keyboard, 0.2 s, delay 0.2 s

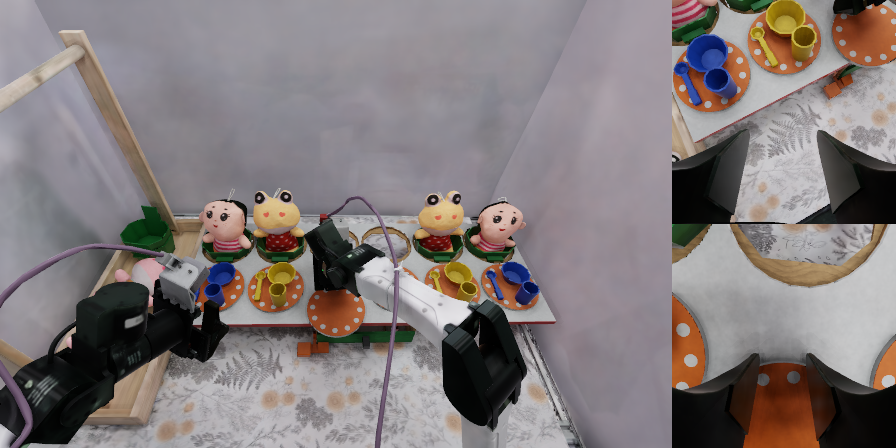R 9 676 477, -9 75 65, 99 1 12, 41. L -214 553 299, 39 50 77, 90 -1 -44, 63. Camera 810, 2 71 70, 100 -3 0

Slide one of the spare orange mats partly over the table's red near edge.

R> a1 r17 w1 x1
